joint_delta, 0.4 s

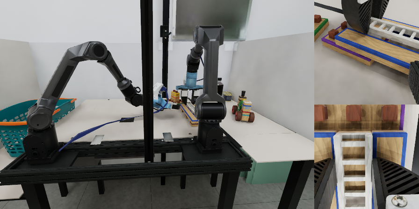R joints -7 104 -71 1 55 -7, 361 -321 49, 10 0 -99, 0 -100 0, 31. L joints -60 126 -63 3 -42 -2, 307 -207 59, 49 -82 -28, -86 -52 0, 95. Camera -494 -54 318, 95 -8 -31, -9 -100 0

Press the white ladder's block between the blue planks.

R497520543510452482470 L500500500500500500501
